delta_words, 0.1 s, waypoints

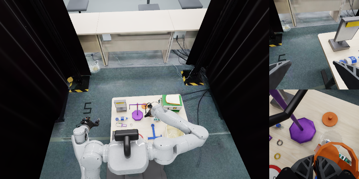R 116 1234 546, -22 92 33, 88 5 47, 5. L -383 1187 489, 15 61 78, 98 -1 -18, 79. Camera 1414, -1 83 56, 100 2 0

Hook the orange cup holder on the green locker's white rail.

R right 34 up 9 away 56 tipnear 1 cw 3 tipleft 4 close 5
